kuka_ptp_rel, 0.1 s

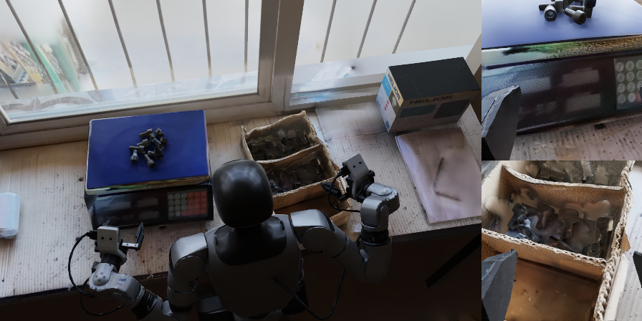R joints 21 -38 -70 -47 29 74 73, 168 -273 182, 74 37 -57, 39 -92 -9, 80. L joints 18 19 77 -39 -23 47 -79, 156 290 167, 91 -32 -26, -32 -95 6, 80. Camera -373 104 1319, 49 -11 -86, -21 -98 0

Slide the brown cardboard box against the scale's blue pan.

R: PTP_REL {A1 -0.87, A2 -0.69, A3 1.55, A4 0.40, A5 0.12, A6 -1.06, A7 -0.01}
